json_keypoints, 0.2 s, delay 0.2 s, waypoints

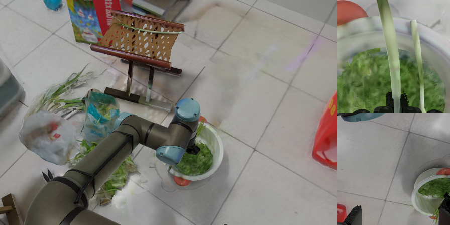R 260 -152 428, 49 -1 -87, -3 100 -2, 88. L 535 80 110, 0 0 -100, 31 95 0, 9. Camera 131 -14 1139, 45 18 -87, 36 -93 0
{"right": {"points": [201.6, -151.6, 532.7, 261.1, -205.9, 428.8, 258.4, -98.4, 426.7]}, "left": {"points": [534.9, 80.2, 229.9, 539.4, 93.8, 109.9, 530.4, 66.7, 109.9]}}

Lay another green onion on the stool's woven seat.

{"left": {"points": [534.5, 80.4, 303.3, 538.9, 93.7, 183.3, 530.1, 67.1, 183.3]}}
